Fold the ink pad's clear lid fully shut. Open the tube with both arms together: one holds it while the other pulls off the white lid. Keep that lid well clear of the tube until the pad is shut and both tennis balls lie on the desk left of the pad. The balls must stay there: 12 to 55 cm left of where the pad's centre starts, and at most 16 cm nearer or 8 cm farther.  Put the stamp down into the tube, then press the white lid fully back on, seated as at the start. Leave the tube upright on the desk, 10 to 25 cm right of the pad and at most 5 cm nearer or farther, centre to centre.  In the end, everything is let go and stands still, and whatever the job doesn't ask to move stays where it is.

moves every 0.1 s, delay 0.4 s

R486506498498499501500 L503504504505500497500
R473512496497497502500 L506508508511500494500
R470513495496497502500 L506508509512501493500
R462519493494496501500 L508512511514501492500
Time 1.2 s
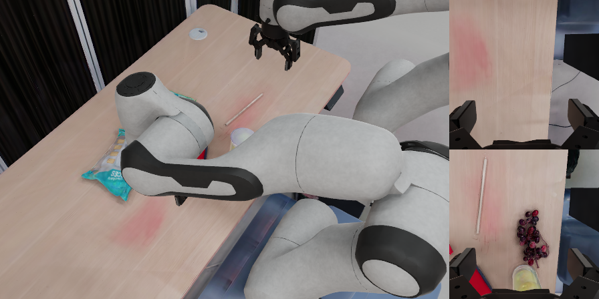C553 R534715486503600500584498446085e631628423 L467717379504600496585495447085e564629318

R456521493493496501500 L510515514516501491500
R457520493493496501500 L510515515515501491500
R454521493493495501500 L510516515516502491500
R452522493492494501500 L510517516517502490500
R455520493493495501500 L508516515516501491500
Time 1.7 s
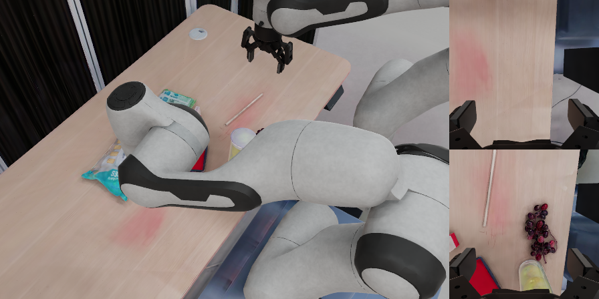C553 R525719485499600498586500449085e625626428 L469718382512599510585495447085e562629316

R454521493493495501500 L508517515516501490500
R452522493492495502500 L509517516517501490500
R455521493493495502500 L508516515516501491500
R454522493493495502500 L508516515516501491500
R452523493493494502500 L508516516517501490500
